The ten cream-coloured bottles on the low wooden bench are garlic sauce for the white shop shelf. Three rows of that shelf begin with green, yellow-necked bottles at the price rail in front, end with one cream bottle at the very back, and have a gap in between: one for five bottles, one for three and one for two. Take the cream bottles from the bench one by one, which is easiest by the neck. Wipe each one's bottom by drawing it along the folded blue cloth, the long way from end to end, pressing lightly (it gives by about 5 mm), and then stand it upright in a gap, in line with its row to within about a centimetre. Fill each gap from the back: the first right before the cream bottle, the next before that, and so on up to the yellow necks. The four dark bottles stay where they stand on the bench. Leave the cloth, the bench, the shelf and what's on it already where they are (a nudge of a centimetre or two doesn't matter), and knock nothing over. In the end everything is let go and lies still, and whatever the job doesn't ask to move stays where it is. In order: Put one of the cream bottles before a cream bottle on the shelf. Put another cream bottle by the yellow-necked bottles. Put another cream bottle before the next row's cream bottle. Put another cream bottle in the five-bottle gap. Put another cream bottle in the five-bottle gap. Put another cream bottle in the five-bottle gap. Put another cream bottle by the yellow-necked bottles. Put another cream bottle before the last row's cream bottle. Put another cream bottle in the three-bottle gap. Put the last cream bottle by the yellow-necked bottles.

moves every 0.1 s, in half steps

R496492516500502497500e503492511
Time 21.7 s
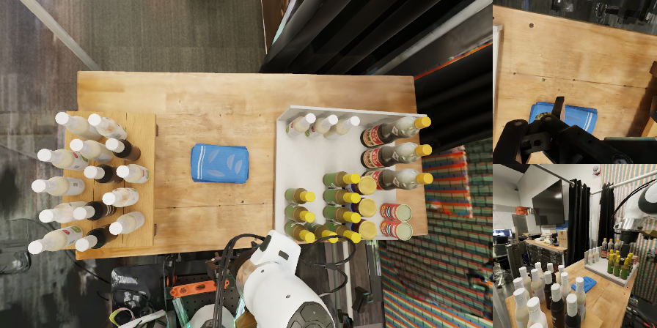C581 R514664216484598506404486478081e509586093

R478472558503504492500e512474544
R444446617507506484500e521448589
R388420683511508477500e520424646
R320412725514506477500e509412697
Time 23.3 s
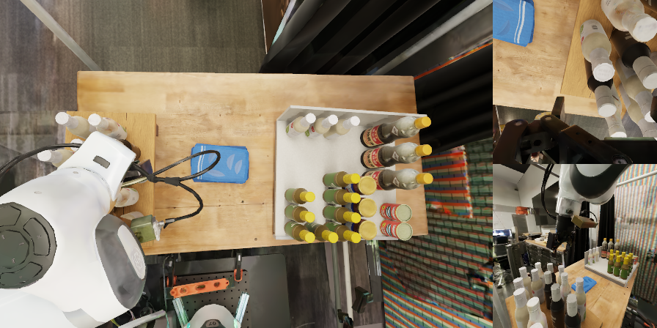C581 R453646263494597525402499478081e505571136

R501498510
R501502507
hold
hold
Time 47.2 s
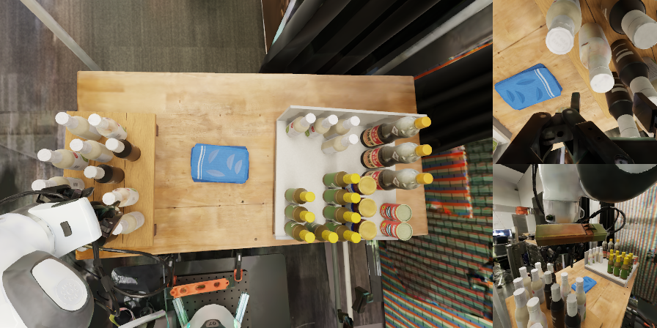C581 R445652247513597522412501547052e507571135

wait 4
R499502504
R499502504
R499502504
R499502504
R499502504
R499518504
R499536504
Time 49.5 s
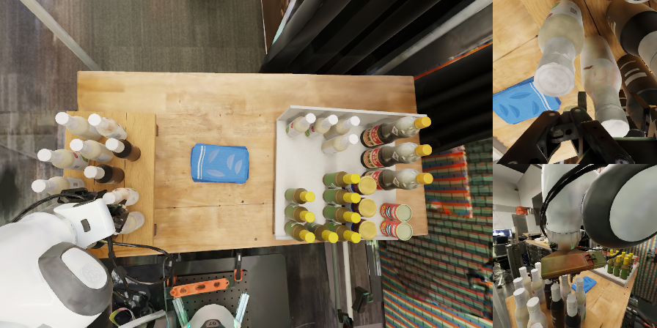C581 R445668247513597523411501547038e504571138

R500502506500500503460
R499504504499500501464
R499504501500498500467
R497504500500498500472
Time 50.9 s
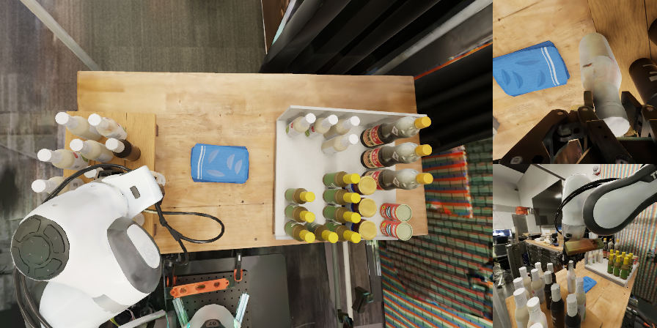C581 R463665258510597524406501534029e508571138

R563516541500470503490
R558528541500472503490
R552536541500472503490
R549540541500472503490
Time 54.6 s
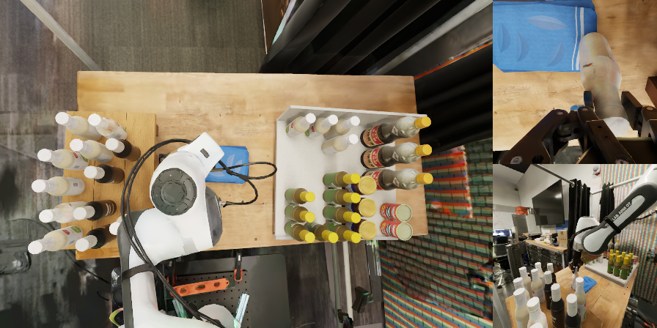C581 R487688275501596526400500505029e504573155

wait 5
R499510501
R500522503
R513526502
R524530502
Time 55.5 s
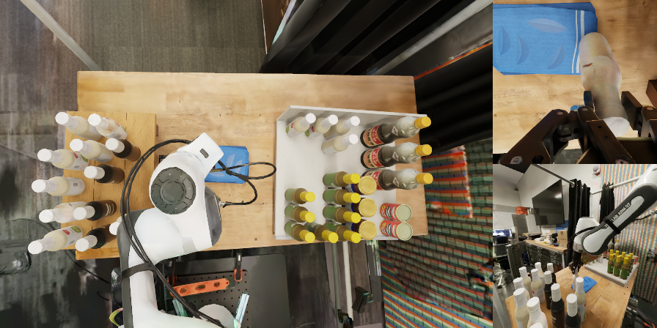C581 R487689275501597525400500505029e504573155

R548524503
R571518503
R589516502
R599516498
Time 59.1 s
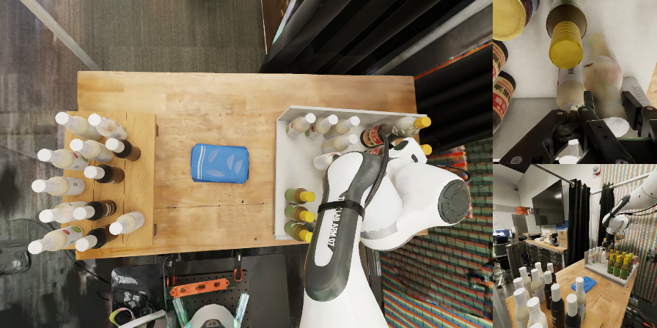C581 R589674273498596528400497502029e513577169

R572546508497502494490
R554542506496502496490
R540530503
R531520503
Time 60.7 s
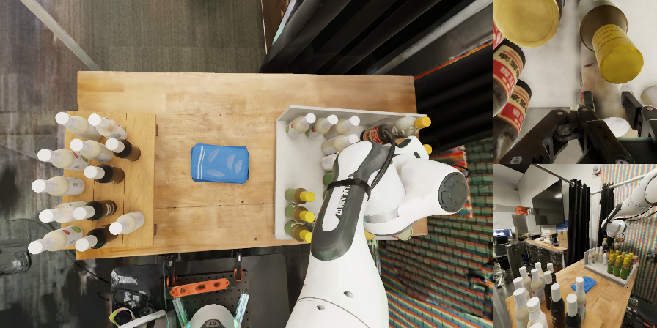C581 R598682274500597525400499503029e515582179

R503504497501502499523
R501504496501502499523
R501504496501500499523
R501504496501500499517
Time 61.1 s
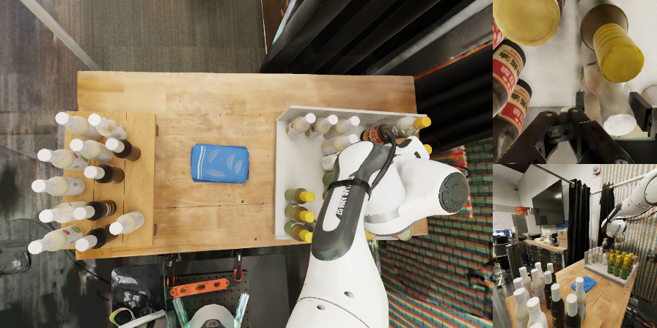C581 R598682274500597526400499503048e515582179

R501486496501500499508
R501466496
R499444496
R497426494
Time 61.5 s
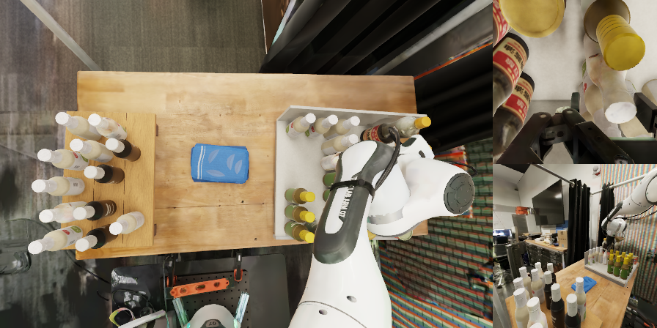C581 R599678275501596528400500503052e515582178

R496418487
R492416483
R490442482494504503500
R489468480493504501500
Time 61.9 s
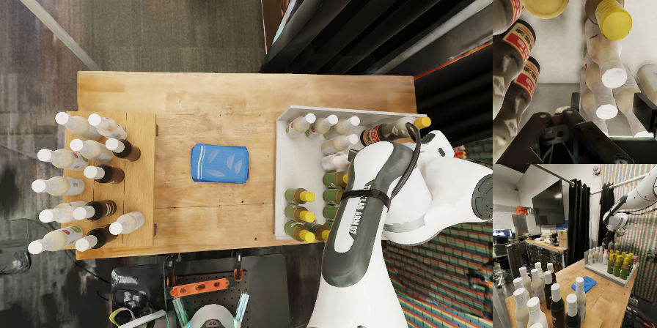C581 R600667276501596529400501502052e515580174

R489490480491504503500
R487502482491502503500
R489504483491502503500
R490502484493502501500
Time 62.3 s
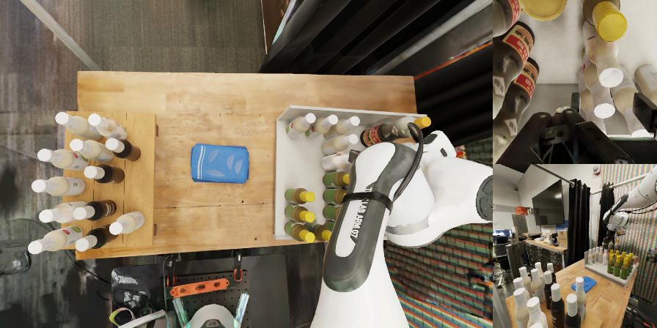C581 R599666275501596528400500503052e515579173

R493500487494502500500
R494498491
R494498494
R496498496
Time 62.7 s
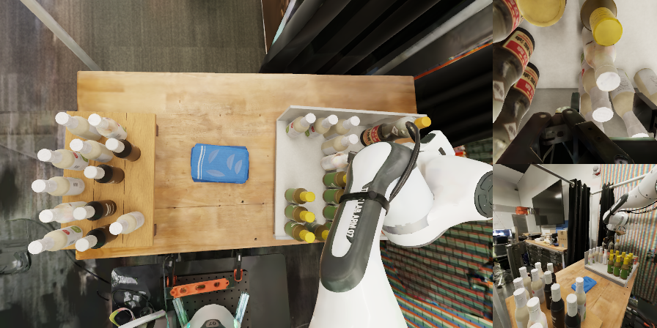C581 R599666274501597526400500503052e515579173

R499500496
hold
R497502497
R497504497
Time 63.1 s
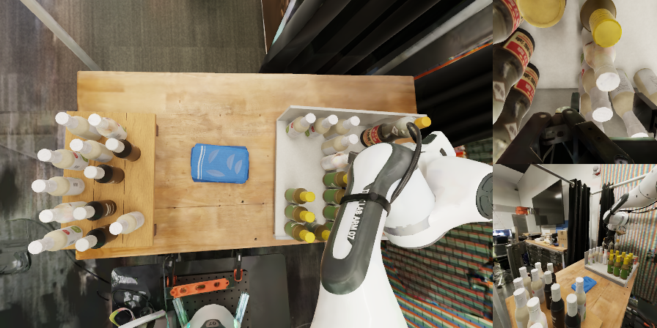C581 R599666273501597526400500504052e515579172

hold
hold
hold
hold
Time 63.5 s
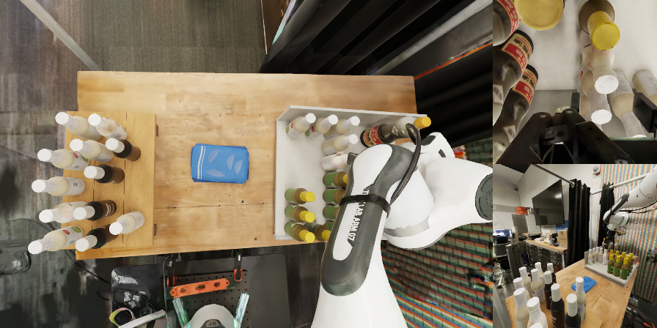C581 R598666273501597526400500504052e515579172

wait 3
R493500507e500500500
R466502514500500503500e496496493
R423502525499500507500e492492483
R375502536498500513500e487486470
R324500541497500517500e485480456
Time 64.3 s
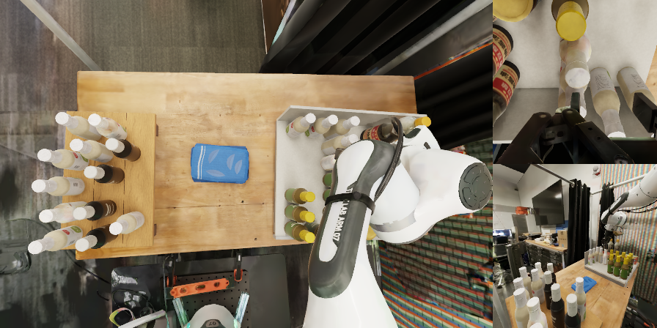C581 R590667276498597525400497502052e514578171

R279496538494498520500e482476442
R244488525493498521500e482474428
R217480506491496520500e485472414
R296482490493498516500e492480429
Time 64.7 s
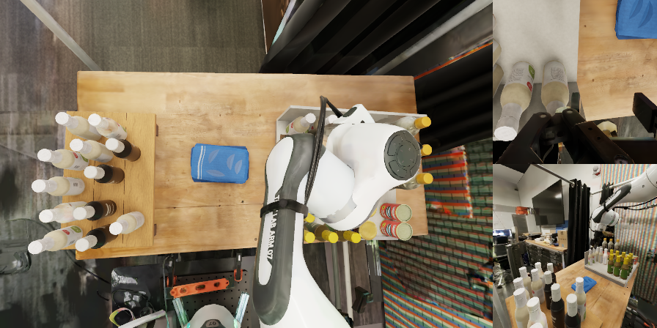C581 R549666284488597521401488499052e510575162

R288476470493498513500e496482422
R275474449490498510500e501482412
R236468423489496506500e504484398
R297474434490498504500e505490419
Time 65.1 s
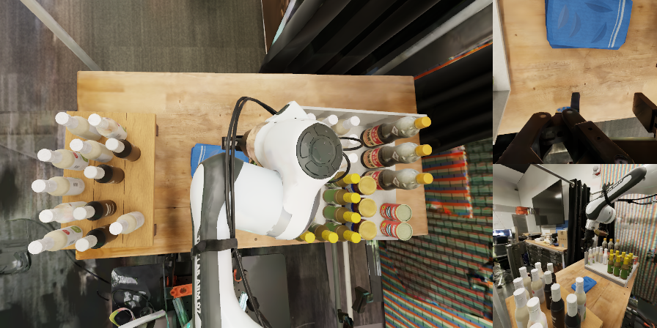C581 R514662279484597517401484496052e509572151

R297472414493496501500e509492412
R307472393494498497500e515496407
R296472367494498491500e519502397
R295470349499498487500e526506390
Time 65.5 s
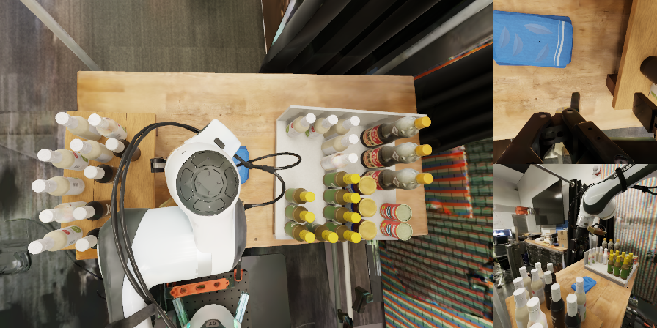C581 R481657266486598515401487493052e511572138

R319472342503500486500e533512391
R354478346509502486500e539518397
R391484358510504487500e540520407
R422490375510504487500e539522420
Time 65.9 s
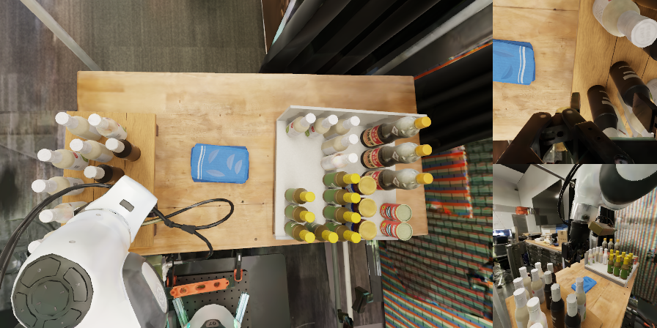C581 R455653244493598521401494490052e515574125

R447496395511506489500e533520434
R467498421507506490500e527518451
R483502446504506493500e519512468
R497504469501506496500e509506483
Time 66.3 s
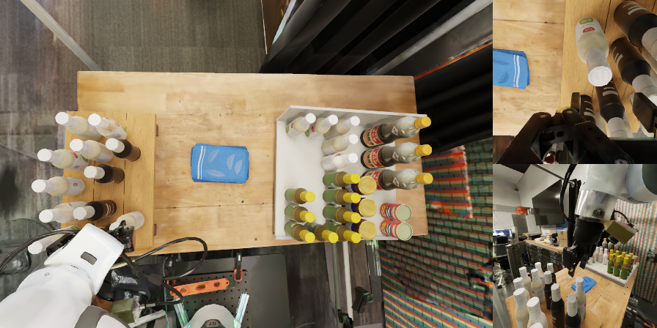C581 R448652233496596526400499490052e519576117

R506506486497504497500
R506506494496504499500
R504504499496504499500
R504504499496504499500
R504504499496504499500
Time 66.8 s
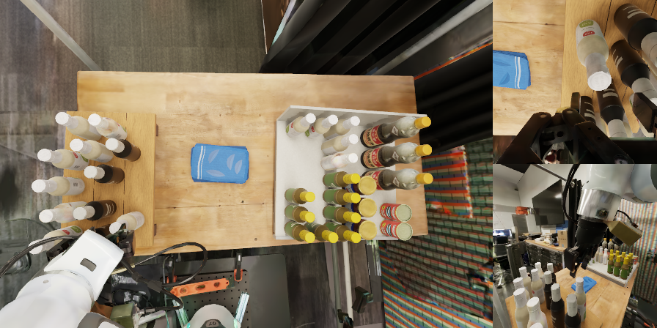C581 R449652232497596527400499491052e520577115

R504504499496504499500
R503504500
hold
hold
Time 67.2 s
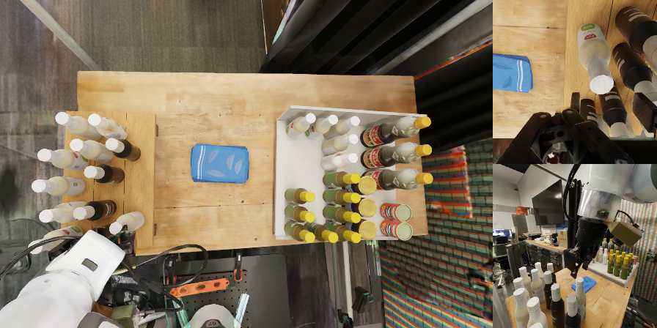C581 R449652231498596526400500492052e520577115

R499500504
R499498504
R499498504
R499496504
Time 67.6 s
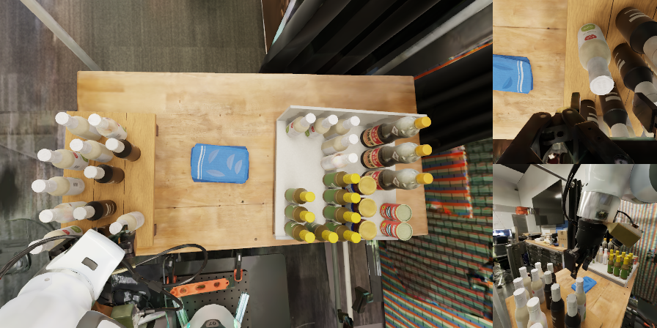C581 R449653231498597526400500492052e520577116

R499496504
R500496503
hold
hold
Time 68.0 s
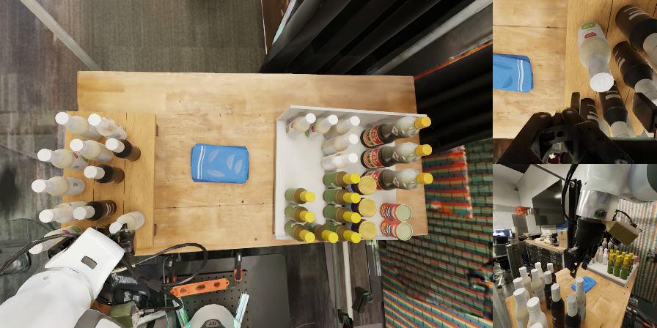C581 R449652232498597526400500493052e520576116

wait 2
R499518499
R499536499
R499558499
R499576499
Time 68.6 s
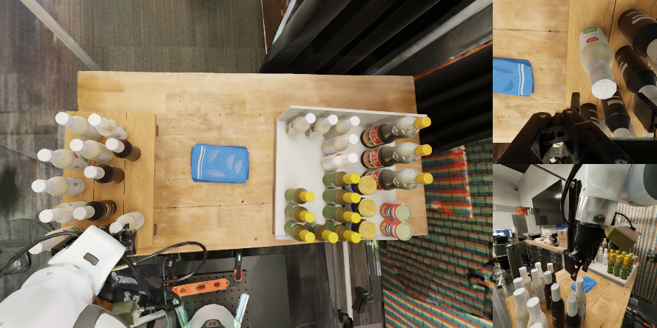C581 R449655231499597524400501493052e519576117

R497578503
R497574503
R497558503506500503500
R497544503506500503500
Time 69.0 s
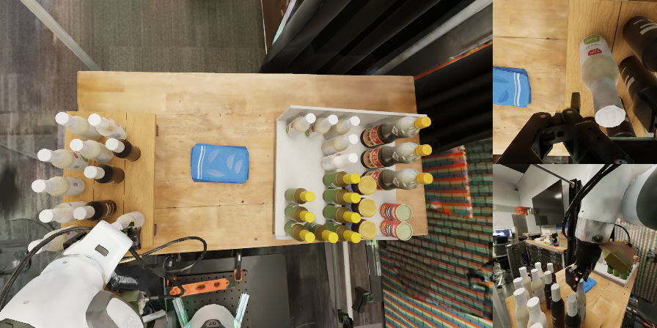C581 R449665231499597522400501493052e517575120

R497526503507500501495
R499516504508500503495
R499510504508500503491
R499510504508498503494
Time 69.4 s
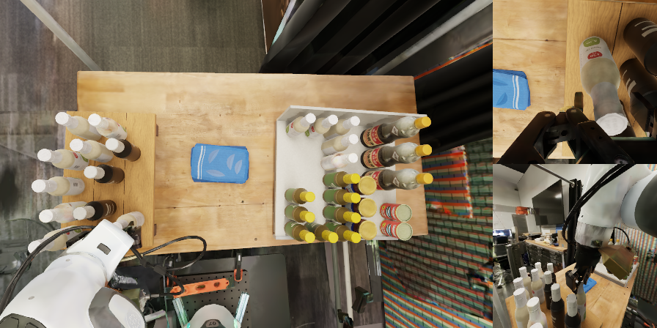C581 R449667231499597522400501493044e517575120

R499510504508498503490
R499510504508498503494
R501508501507500501460
R501504499504500501464
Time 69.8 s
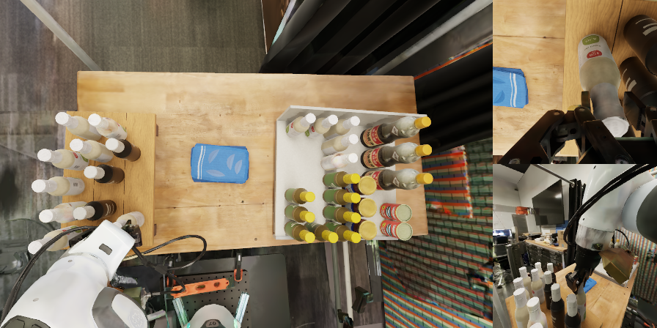C581 R449669232498597525400500492032e517575120

R501500499503500500466
R501498499503500500471
R504484501500500500471
R507470507500500500471
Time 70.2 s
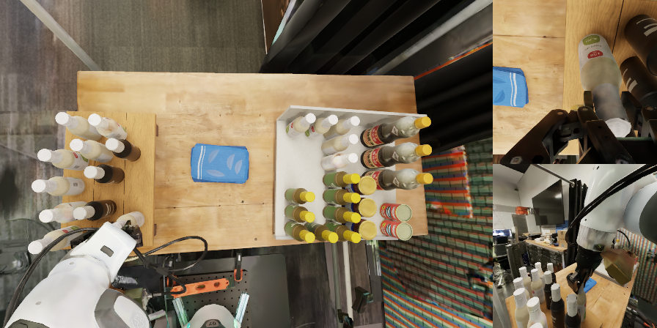C581 R449669231498597526400500492029e517575120

R522460526
R536450540
R551452557499502499490
R560458567
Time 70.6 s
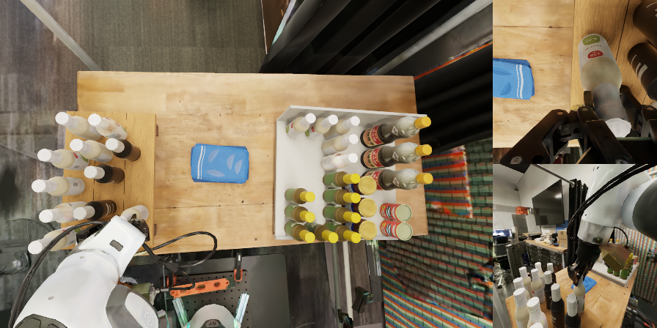C581 R454665236497596528400498495029e517575119

R563470573496504496490
R562482574494504497490
R559496577493502496490
R556506580493502496490
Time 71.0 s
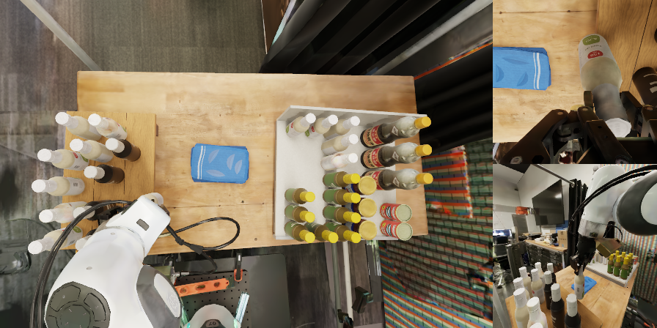C581 R464664245498596527400499499029e516574122

R553514582496502496490
R549520587
R546526587499502499490
R546530587
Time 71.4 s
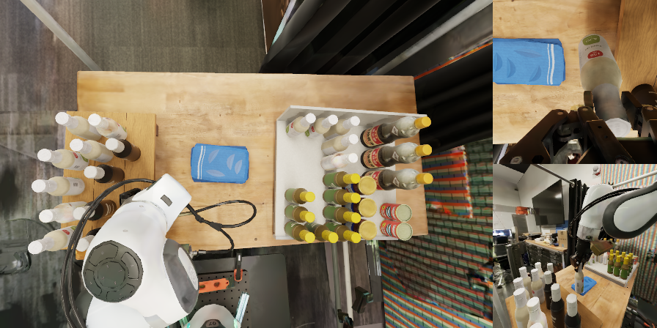C581 R472669254499596526400499502029e513573129

R546534587499502499490
R546536587499502499490
R542542585499502499490
R539544582499502499490
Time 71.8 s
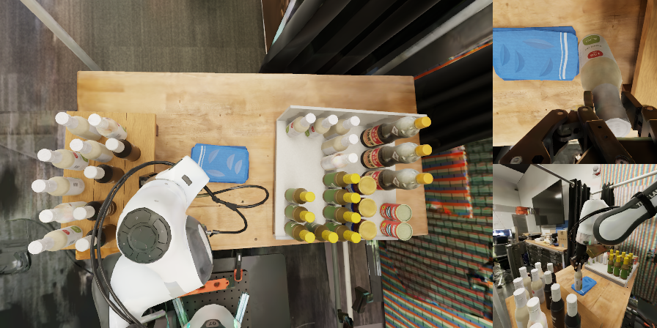C581 R480675262501596526400499505029e510572138

R526532567
R519530560
R515524552
R512522550
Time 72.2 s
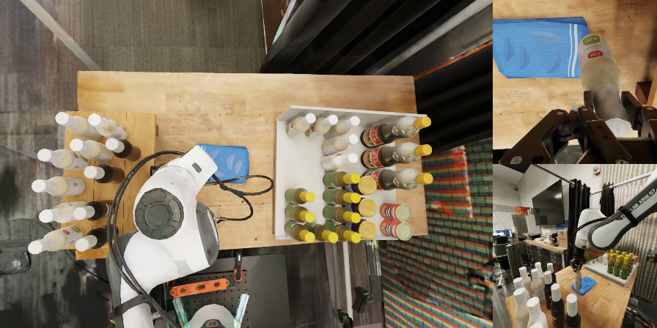C581 R484681267502597526400500506029e508571145

R512520547
R510518541
R505514537
R503512534
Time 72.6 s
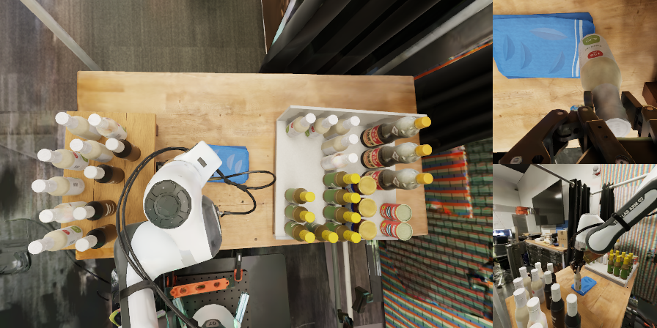C581 R486686270502597526400500506029e506572149

R501510533
R503508531
R503508531
R501504530
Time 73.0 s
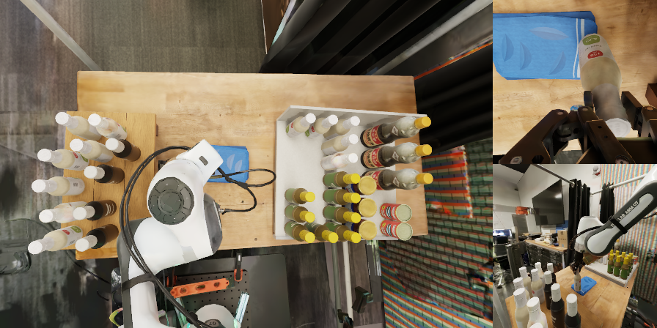C581 R487688271502597526400500506029e505572151

R498500527
R497496525
R498492524
R498492524
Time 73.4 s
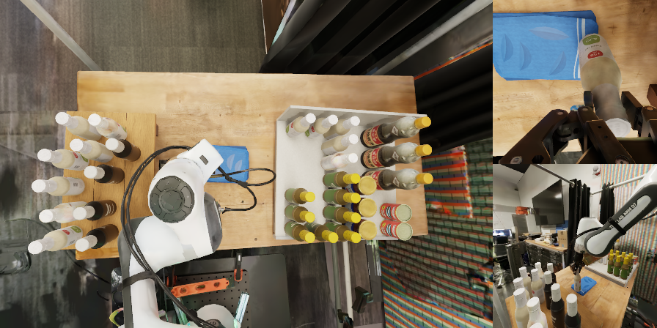C581 R487689272502597526400500506029e504572153

R497490523
R498492521
R497496514
R497500506
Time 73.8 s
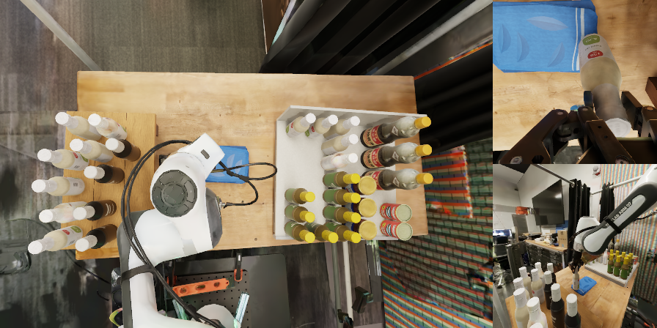C581 R487688275501596527400499505029e504572154

hold
R497502494
R499500493
R499498493
R499498493
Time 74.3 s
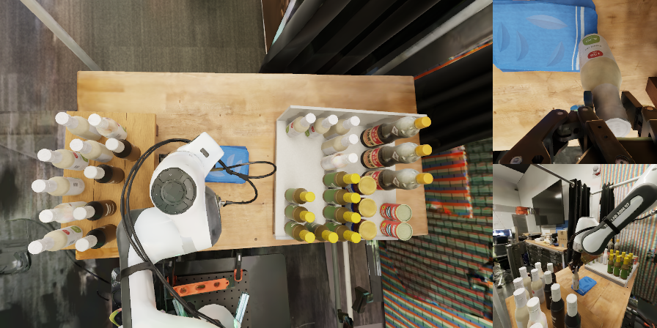C581 R487688275501596526400500504029e503573155

R499498493
R500498494
R499496496
R500496497
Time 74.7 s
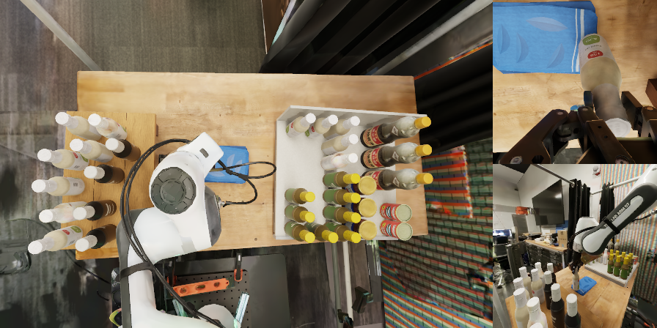C581 R487688275501597526400500504029e503573155

R500496497
R500496497
hold
hold
hold
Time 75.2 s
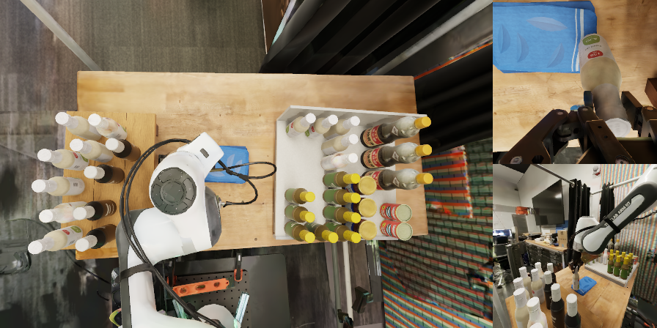C581 R487688275501597526400500504029e504573154

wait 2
R500514500
R500524500
R511530500
R521532502
R545526503
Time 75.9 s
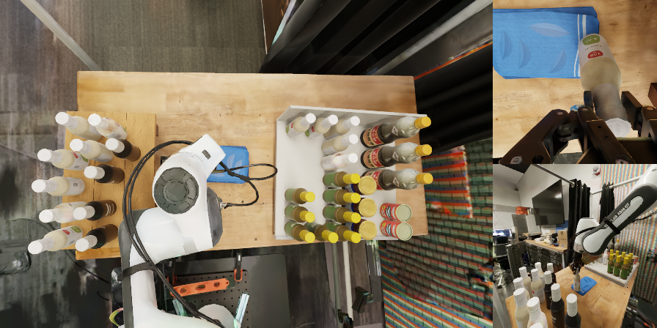C581 R488690274501597524400500505029e503573155

R565520506
R581514508
R589514505
R593514501
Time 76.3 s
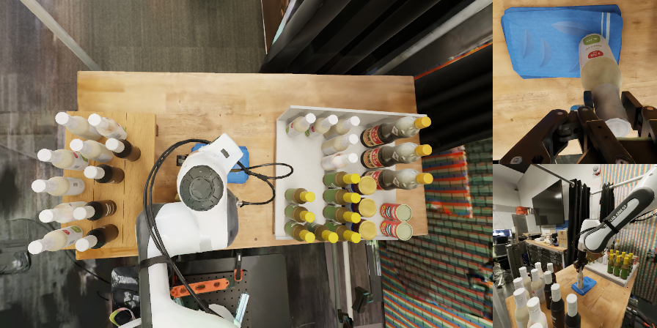C581 R499691274501597524400499505029e505573155

R593514498
R592512496
R591512495
R592512494
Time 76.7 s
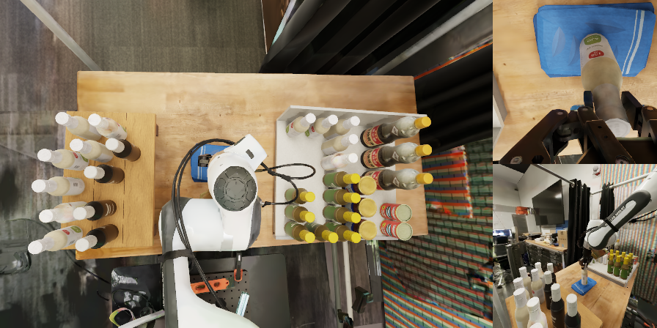C581 R511691274500597524400499505029e507573155

R592512494
R591512492
R589512494
R576508495
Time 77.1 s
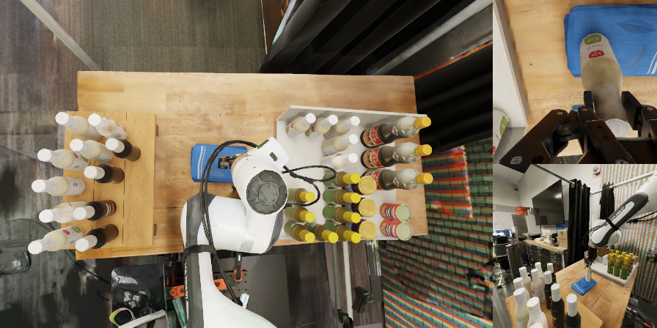C581 R523691273500597524400498505029e509573154

R565506498
R558486505
R557464509
R566450516
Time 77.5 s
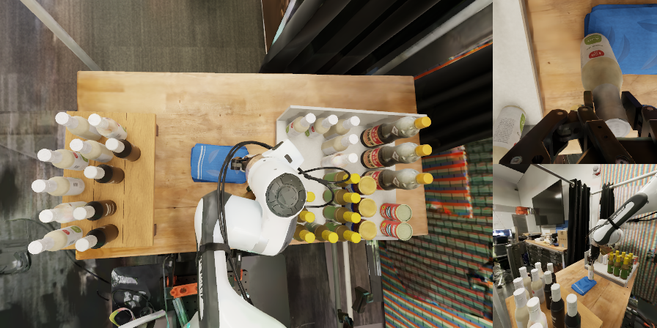C581 R531689273500597525400499505029e510573154

R576440520
R585442523
R590448526
R593458529
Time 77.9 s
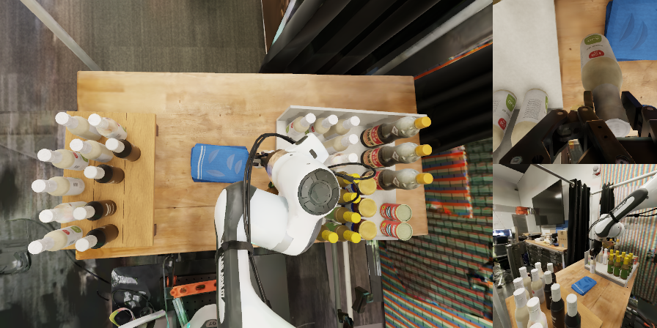C581 R541680275499597526400498505029e512573153

R596466532
R600474536
R603482539
R606486539497498494490
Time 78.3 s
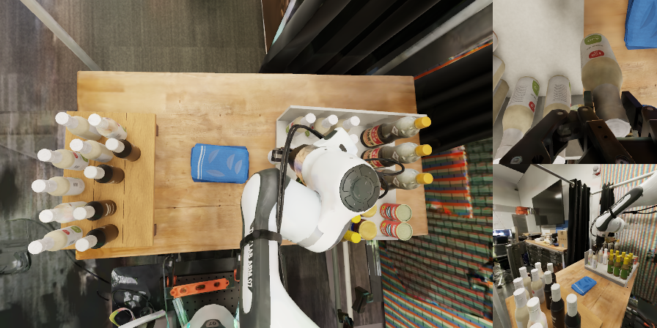C581 R553674277498596527400497505029e512573156

R609490542497498494490
R611496542497498494490
R611502542497498494490
R611516542496498493490
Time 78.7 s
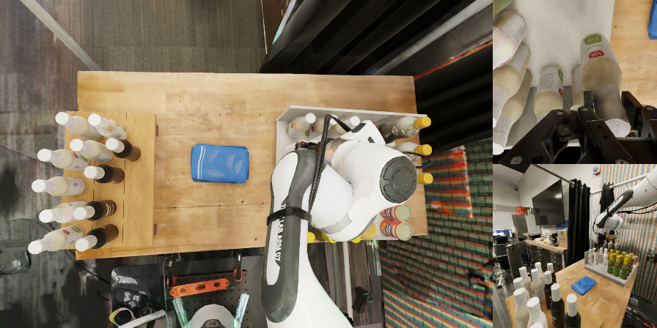C581 R566672281497596528400496504029e512575163

R611528542496498493490
R600542539496498493490
R590550535494500494490
R566552527494500494490
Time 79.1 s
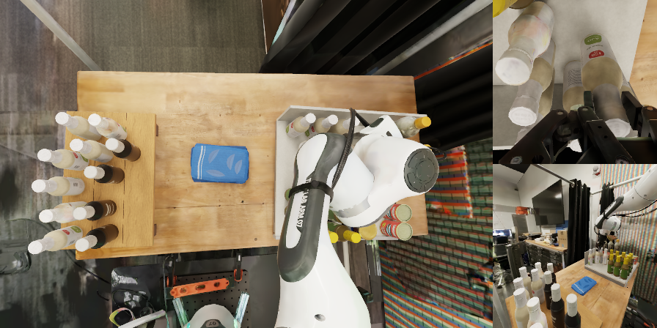C581 R577675284498596527400497503029e512579172

R548548523496500496490
R532534519
R527522516
R524514513
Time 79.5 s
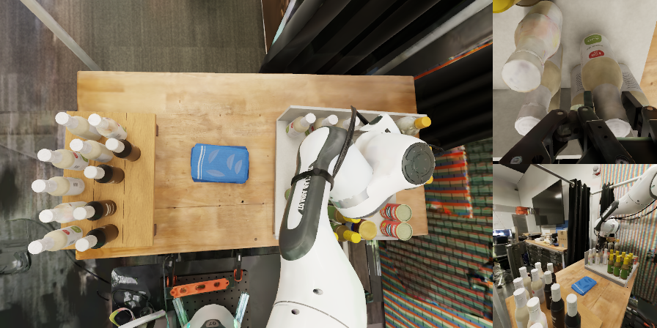C581 R580680286499597526400498503029e512581178

R524510510
R523510509
R523510509
R520512509
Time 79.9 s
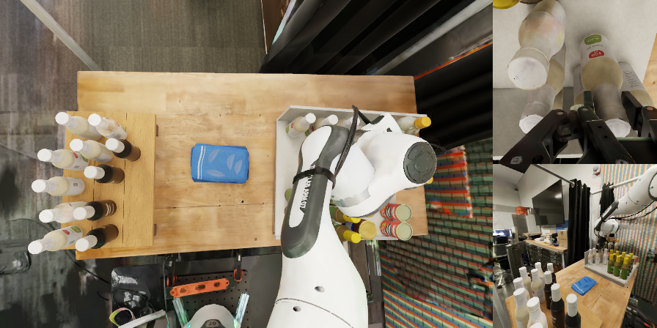C581 R582680286499597526400498503029e512582179

R514510506
R508508506
R501502504
R500504503
